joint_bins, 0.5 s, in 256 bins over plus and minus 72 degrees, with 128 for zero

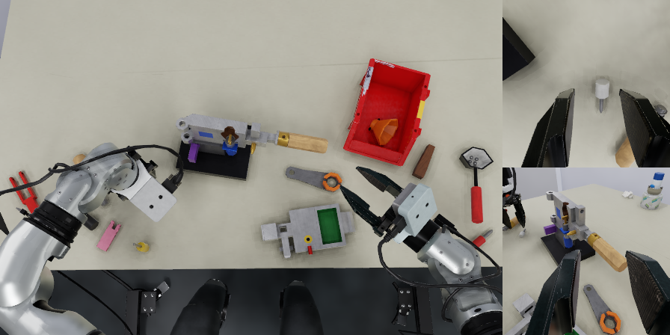R joints -16 -105 40 -17 93 -28 34, 299 -147 184, 61 78 -12, 78 -62 0, 35. L joints -78 71 -72 7 2 -14 -74, 294 198 57, 5 -5 -100, -79 61 -7, 35. Camera 137 -6 823, 26 2 -97, 8 -100 0

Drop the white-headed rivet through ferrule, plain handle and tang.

128 128 128 128 128 128 128 108 126 122 126 143 129 119 124 109
